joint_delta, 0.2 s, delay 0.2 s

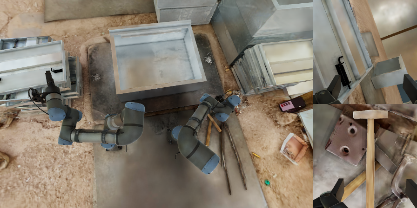R joints -136 -75 -127 -68 90 -72, 148 -625 166, 0 0 -100, 43 -90 0, 88. L joints -9 -59 -130 -14 32 -48, 408 558 511, 92 34 -21, 31 -29 90, 88. Camera -110 -13 1374, 30 -9 -95, -11 -99 5

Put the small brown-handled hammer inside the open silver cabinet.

R499502499501501499500 L529434421807599138500
